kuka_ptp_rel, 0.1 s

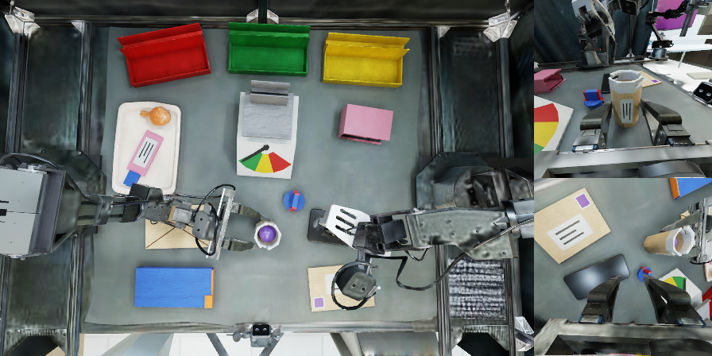R joints 12 -13 44 3 34 -55, -72 -137 96, -11 40 -91, 42 85 32, 40. L joints -6 31 49 8 -74 -2, -85 -4 51, -26 -96 -11, -97 25 1, 52. Camera -10 -1 705, 7 -2 -100, 0 -100 2

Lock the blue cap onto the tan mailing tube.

R: PTP_REL {A1 -1.34, A2 2.92, A3 -4.09, A4 -0.51, A5 4.73, A6 -2.27}
R: GRIP(39.7)
L: GRIP(39.9)
